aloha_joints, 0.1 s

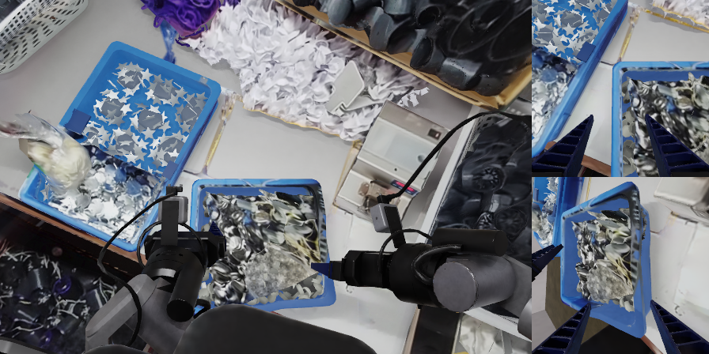R joints -60 -67 88 -106 -112 23 -83, 286 -83 105, 7 67 -74, 28 -72 -63, 76. L joints 16 16 -34 -130 -26 72 40, 293 169 87, 64 10 -76, 24 -97 7, 67. Camera 128 -9 1140, 26 7 -96, 26 -96 0
[0.272, 0.274, -0.589, -2.276, -0.450, 1.261, 0.703, 0.65, -1.047, -1.173, 1.533, -1.852, -1.960, 0.408, -1.449, 0.73]

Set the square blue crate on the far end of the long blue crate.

[0.272, 0.277, -0.588, -2.251, -0.453, 1.237, 0.692, 0.48, -1.010, -1.132, 1.516, -1.799, -1.981, 0.408, -1.499, 0.62]
